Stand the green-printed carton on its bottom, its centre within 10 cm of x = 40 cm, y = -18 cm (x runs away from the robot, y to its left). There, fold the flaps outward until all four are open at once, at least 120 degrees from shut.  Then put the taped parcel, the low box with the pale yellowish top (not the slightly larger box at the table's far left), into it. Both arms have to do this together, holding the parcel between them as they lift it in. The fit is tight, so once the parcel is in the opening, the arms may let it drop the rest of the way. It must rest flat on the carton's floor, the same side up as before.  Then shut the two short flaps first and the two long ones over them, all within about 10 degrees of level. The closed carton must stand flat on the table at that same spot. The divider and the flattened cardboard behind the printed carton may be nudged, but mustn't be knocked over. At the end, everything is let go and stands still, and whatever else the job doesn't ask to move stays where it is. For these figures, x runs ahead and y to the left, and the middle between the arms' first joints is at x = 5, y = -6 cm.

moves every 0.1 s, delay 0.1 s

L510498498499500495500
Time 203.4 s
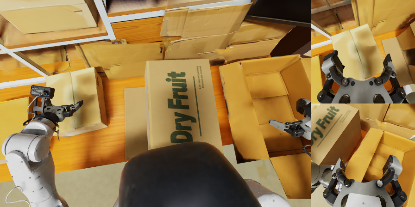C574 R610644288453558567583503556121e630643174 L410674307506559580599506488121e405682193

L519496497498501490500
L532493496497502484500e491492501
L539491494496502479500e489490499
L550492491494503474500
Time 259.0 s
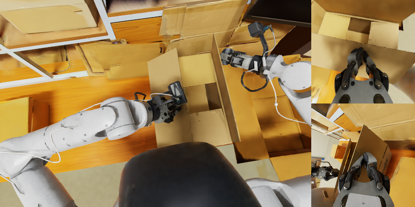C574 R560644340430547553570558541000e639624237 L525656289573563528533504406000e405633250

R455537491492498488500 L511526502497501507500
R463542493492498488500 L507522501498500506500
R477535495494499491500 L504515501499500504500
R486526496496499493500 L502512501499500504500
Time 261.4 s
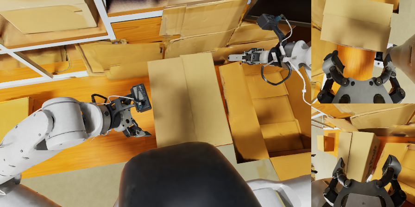C574 R578640337442570542581547534119e637615238 L494641280565572524532503405120e389626231

hold
hold
hold
hold
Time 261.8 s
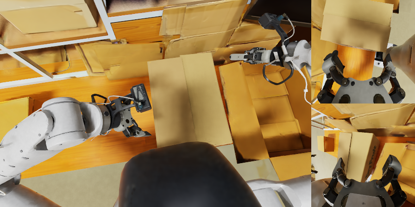C574 R578640337442570542582547534119e637615238 L494640280565572524532503405120e389625231

hold
hold
hold
hold
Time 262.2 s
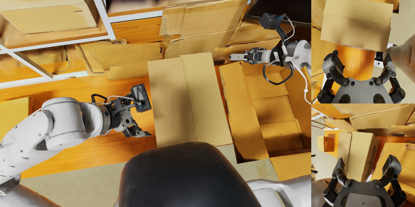C574 R578640337442570542582547534119e637615238 L494640280565572524531503405120e389625231

hold
hold
hold
hold
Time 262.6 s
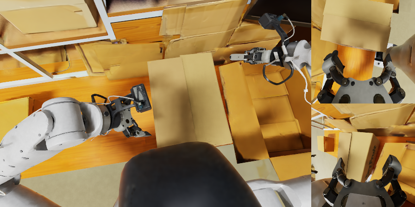C574 R578640337442570542582547534119e637615238 L494640280565572524531503405120e389625231

done
